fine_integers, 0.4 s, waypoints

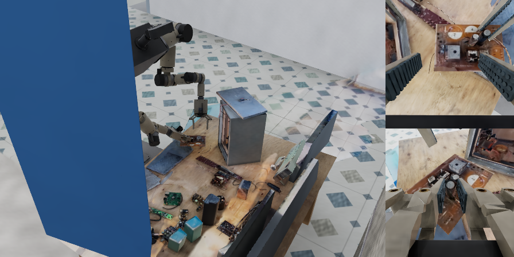R 286 107 113, 23 75 -62, 96 -30 0, 17. L 314 200 133, 29 -45 -85, -84 -54 0, 76. Camera 1230 -1235 1304, -46 68 -56, 83 56 0
28593,10696,11259,-19607,-14426,-9531,1709,31412,19972,13303,24444,-13337,7032,7560

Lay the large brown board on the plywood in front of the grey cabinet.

28639,10668,11266,-19597,-14428,-9546,266,31277,19475,13327,24339,-13392,7041,7369
